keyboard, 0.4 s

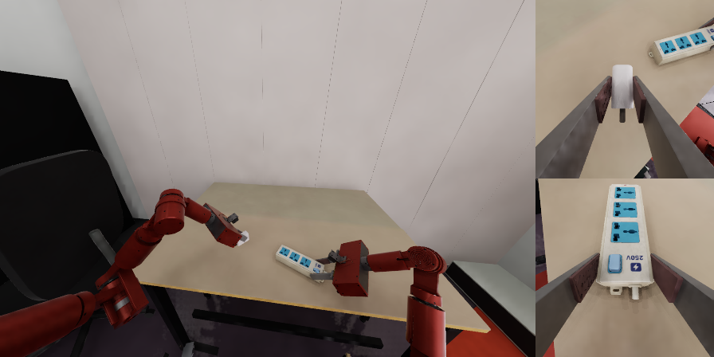R 177 526 358, -61 69 38, 53 0 85, 57. L -102 441 432, 45 81 39, 65 1 -76, 24. Base. Camera 554, 0 42 91, 100 0 0

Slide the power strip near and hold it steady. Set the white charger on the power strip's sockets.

R> a13 s2 x41 L> d9 s3 e3 x24
